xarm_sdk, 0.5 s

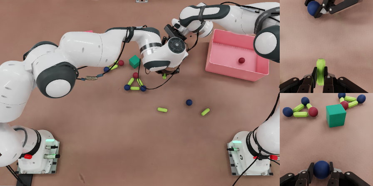R 532 -116 22, -36 60 -72, 86 51 0, 35. L 381 -122 63, 16 1 -99, -8 -100 -2, 17. Camera -107 9 1032, 36 1 -93, 1 -100 0
right.set_servo_cartesian([531.6, -115.8, 22.4, 180.0, -44.2, 120.8])
right.set_gripper_position(334)
left.set_servo_cartesian([381.2, -122.4, 62.8, -178.9, -8.9, -4.8])
left.set_gripper_position(164)

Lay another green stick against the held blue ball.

right.set_servo_cartesian([530.7, -115.8, 20.4, 180.1, -44.1, 120.8])
right.set_gripper_position(3)
left.set_servo_cartesian([428.3, -87.6, 72.8, -180.4, -8.8, -30.8])
left.set_gripper_position(0)
